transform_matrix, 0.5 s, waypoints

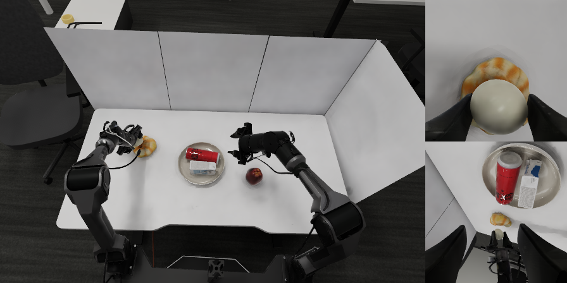R 369 -61 235, 37 51 -78, -92 12 -36, 52. L 453 355 74, 44 -6 -89, 74 -54 40, 52. Camera -83 9 994, 52 1 -85, 5 -100 2
right matrix: 0.088 -0.925 0.370 0.369 -0.853 0.122 0.507 -0.061 -0.514 -0.360 -0.778 0.235; gripper: 0.052
left matrix: 0.508 0.739 0.442 0.453 0.839 -0.540 -0.062 0.355 0.193 0.403 -0.895 0.074; gripper: 0.052

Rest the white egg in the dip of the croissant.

right matrix: 0.087 -0.925 0.369 0.369 -0.853 0.122 0.507 -0.061 -0.514 -0.359 -0.779 0.235
left matrix: 0.495 0.748 0.443 0.453 0.846 -0.530 -0.051 0.360 0.197 0.400 -0.895 0.044; gripper: 0.047
